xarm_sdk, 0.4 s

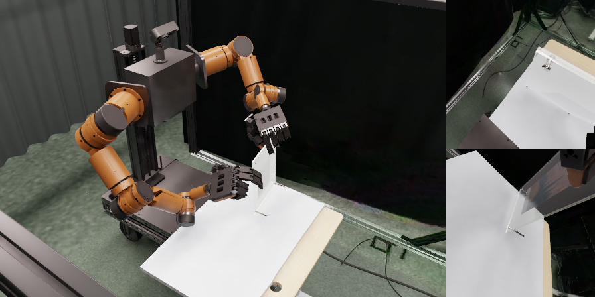R 549 -165 255, 38 77 -50, -92 32 -22, 66, tips -94 -70 152, -114 -139 154, -90 -157 153, -37 -90 42, -19 -109 34. L 550 -19 328, 7 8 -99, 98 -21 5, 0, tips -104 86 136, -87 98 134, -53 90 101, -37 91 43, -18 109 35. Camera 1210 -1358 1351, -46 68 -56, 83 56 0
right.set_servo_cartesian([549.3, -164.9, 254.9, -156.7, 56.7, -89.1])
right.set_gripper_position(375)
right.move_thumb(-93.6, -70.5, 151.8)
right.move_index(-114.4, -138.6, 154.4)
right.move_middle(-89.6, -156.8, 152.7)
right.move_ring(-37.2, -90.2, 42.5)
right.move_little(-19.3, -109.3, 34.3)
left.set_servo_cartesian([550.0, -19.3, 327.7, 176.9, -5.3, 78.0])
left.set_gripper_position(0)
left.move_thumb(-104.2, 86.1, 136.1)
left.move_index(-86.6, 98.2, 133.7)
left.move_middle(-53.2, 89.7, 100.7)
left.move_ring(-37.0, 90.6, 42.7)
left.move_little(-18.4, 109.0, 35.0)

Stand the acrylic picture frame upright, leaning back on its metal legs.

right.set_servo_cartesian([549.3, -150.3, 255.5, -156.9, 56.7, -89.3])
right.set_gripper_position(370)
right.move_thumb(-93.7, -70.5, 151.8)
right.move_middle(-90.1, -157.3, 152.6)
right.move_ring(-37.2, -90.3, 42.7)
right.move_little(-19.4, -109.6, 34.4)
left.set_servo_cartesian([550.0, -19.3, 327.6, 176.8, -5.3, 78.0])
left.move_thumb(-103.8, 86.3, 135.7)
left.move_index(-87.2, 98.6, 132.9)
left.move_middle(-53.2, 90.1, 101.6)
left.move_ring(-37.0, 90.7, 43.1)
left.move_little(-18.4, 109.1, 35.2)
